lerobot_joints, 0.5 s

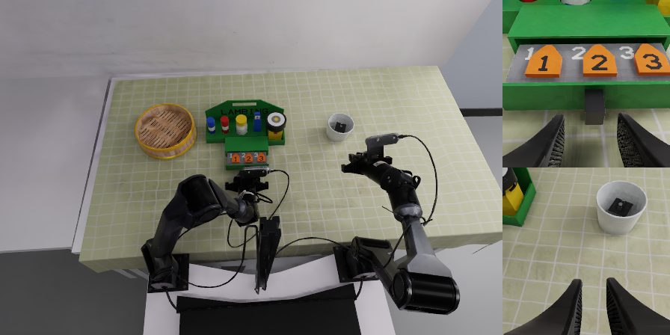R joints -11 53 -32 28 30 -37, 269 -293 190, 74 12 -67, 16 -99 -1, 17. L joints -67 118 -45 -76 -54 24, 308 39 27, 86 -2 -50, -3 -100 -1, 37. Camera -196 48 991, 48 -2 -88, -5 -100 0
{"right_j1.pos": -10.7, "right_j2.pos": 52.5, "right_j3.pos": -31.9, "right_j4.pos": 28.0, "right_j5.pos": 30.0, "right_j6.pos": -37.4, "right_grip.pos": 17, "left_j1.pos": -66.9, "left_j2.pos": 117.8, "left_j3.pos": -44.6, "left_j4.pos": -76.3, "left_j5.pos": -54.2, "left_j6.pos": 23.7, "left_grip.pos": 38}

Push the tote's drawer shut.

{"right_j1.pos": -10.7, "right_j2.pos": 52.5, "right_j3.pos": -31.9, "right_j4.pos": 28.0, "right_j5.pos": 30.0, "right_j6.pos": -37.4, "right_grip.pos": 17, "left_j1.pos": -66.0, "left_j2.pos": 119.1, "left_j3.pos": -45.7, "left_j4.pos": -75.4, "left_j5.pos": -54.5, "left_j6.pos": 22.9, "left_grip.pos": 39}
